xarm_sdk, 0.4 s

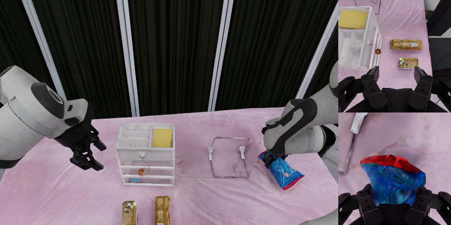R 532 -413 53, 0 0 -100, 36 -93 0, 65. L 387 232 339, 1 -46 -89, -100 -1 0, 62. Camera -80 48 940, 73 -3 -68, -5 -100 -1
right.set_servo_cartesian([531.8, -413.5, 53.0, 179.9, -0.1, 21.1])
right.set_gripper_position(648)
left.set_servo_cartesian([386.8, 231.9, 339.2, -180.0, -27.1, -89.3])
left.set_gripper_position(618)

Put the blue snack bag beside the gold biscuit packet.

right.set_servo_cartesian([530.7, -413.1, 81.5, 180.2, -0.2, 21.2])
right.set_gripper_position(650)
left.set_gripper_position(621)
